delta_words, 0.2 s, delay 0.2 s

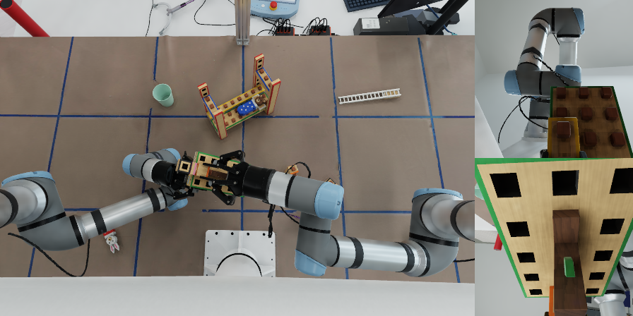R -92 687 134, -91 32 26, -23 13 -97, 31. L -112 778 119, 86 -43 -27, 22 -16 96, 32. Camera 1103, -2 97 24, 100 2 0

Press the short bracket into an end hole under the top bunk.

R right 1 near 1 tipaway 0 open 15 L right 1 up 2 tipaway 0 close 32
